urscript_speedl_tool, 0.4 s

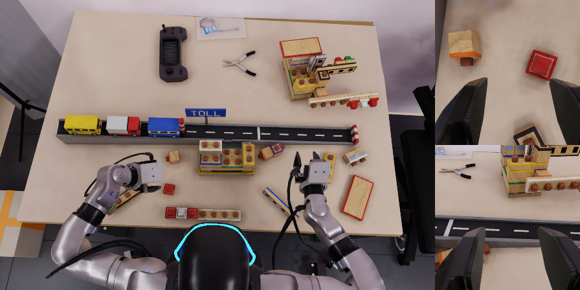R 244 839 277, 0 26 96, 100 1 0, 43. L -175 899 229, 49 85 20, 13 16 -98, 51. Camera 985, 0 94 34, 100 0 0

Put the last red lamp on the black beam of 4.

speedl(in_tool([-0.001, 0.002, 0.000, 0.00, 0.00, 0.01]), a=5) # right
rq_move(119) # right
speedl(in_tool([0.003, 0.028, 0.024, -0.39, -0.21, 0.37]), a=5) # left
rq_move(95) # left
